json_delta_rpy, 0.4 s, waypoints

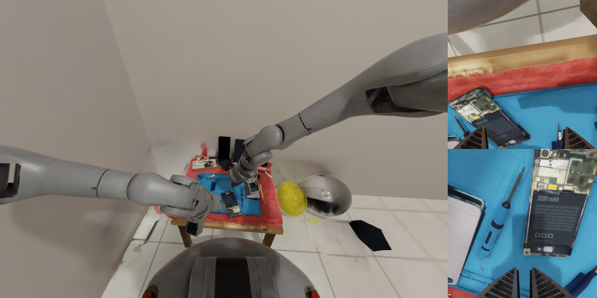R 553 -31 78, 39 16 -91, -37 93 0, 11. L 429 63 95, 51 -17 -84, 28 96 -3, 74. Base. Camera 40 23 668, 81 0 -59, 0 -100 0

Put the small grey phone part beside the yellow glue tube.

{"right": {"position": {"x": 0.0, "y": 0.0, "z": -2.0}, "rotation": {"roll": -0.1, "pitch": -0.5, "yaw": 0.1}, "grip": 0.10}, "left": {"position": {"x": -6.0, "y": -6.0, "z": -2.0}, "rotation": {"roll": 1.2, "pitch": -2.4, "yaw": -3.6}, "grip": 0.61}, "base": {"forward": -0.6, "left": 0.3, "turn_left": 0.0}}
